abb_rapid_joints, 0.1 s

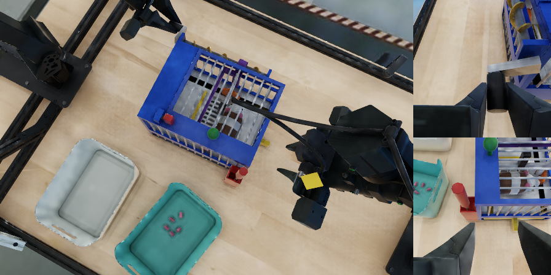R joints -3 82 71 -45 -3 -4, 11 -88 226, -2 58 -82, 100 4 0, 35. L joints 66 75 36 -22 44 52, 197 237 121, 2 -77 -64, -100 -3 0, 16. Camera -119 -3 732, 20 10 -97, 45 -89 0
T_ROB_R: MoveAbsJ [-3.2,81.7,71.4,-44.5,-2.9,-4.3], vmax, fine, tool0;
T_ROB_R: g_MoveTo 34.9;
T_ROB_L: MoveAbsJ [66.2,75.4,35.9,-22.3,44.3,52.1], vmax, fine, tool0;
T_ROB_L: g_MoveTo 16.0;

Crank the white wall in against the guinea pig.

T_ROB_R: g_MoveTo 36.0;
T_ROB_L: MoveAbsJ [66.1,76.0,34.7,-20.3,44.2,52.0], vmax, fine, tool0;
T_ROB_L: g_MoveTo 8.3;
